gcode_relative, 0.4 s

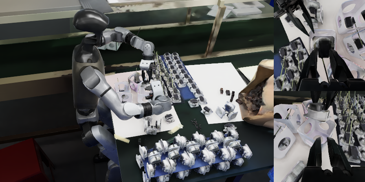R 284 -54 83, -9 89 -45, 99 11 2, 11. L 270 10 124, -14 -47 -87, -91 41 -8, 22. Camera 21 -893 933, 16 71 -69, 98 -21 1

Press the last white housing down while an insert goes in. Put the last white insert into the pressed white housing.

T1 G91 G1 X0.3 Y-0.6 Z0.1 A0.0 B0.0 C0.0 S10.8
T2 G91 G1 X-0.8 Y-10.2 Z-20.5 A4.2 B-0.8 C-0.1 S8.6
